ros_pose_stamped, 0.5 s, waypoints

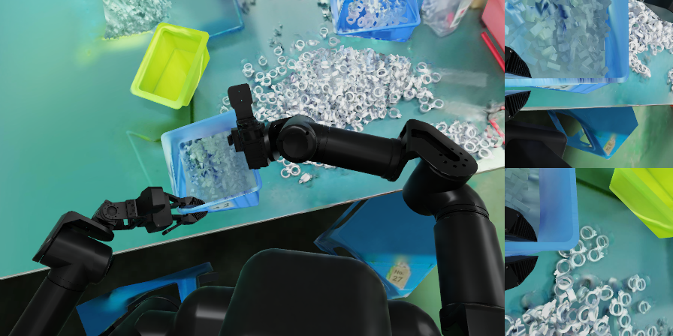R 472 160 104, 48 28 -83, 33 -94 -13, 16. L 247 258 109, 20 -66 -72, -96 -30 1, 14. Camera 129 3 909, 28 15 -95, 5 -99 -14
right_pose: {position: {x: 0.4716, y: 0.1595, z: 0.1037}, orientation: {x: -0.946, y: -0.141, z: -0.272, w: 0.110}}
right_gripper: {position: 0.0156}
left_pose: {position: {x: 0.2470, y: 0.2576, z: 0.1088}, orientation: {x: 0.747, y: -0.550, z: 0.300, w: 0.224}}
left_gripper: {position: 0.0138}

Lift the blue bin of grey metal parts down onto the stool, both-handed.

right_pose: {position: {x: 0.4677, y: 0.1384, z: 0.1152}, orientation: {x: -0.946, y: -0.124, z: -0.280, w: 0.106}}
right_gripper: {position: 0.0000}
left_pose: {position: {x: 0.2455, y: 0.2425, z: 0.1184}, orientation: {x: 0.735, y: -0.564, z: 0.298, w: 0.229}}
left_gripper: {position: 0.0000}
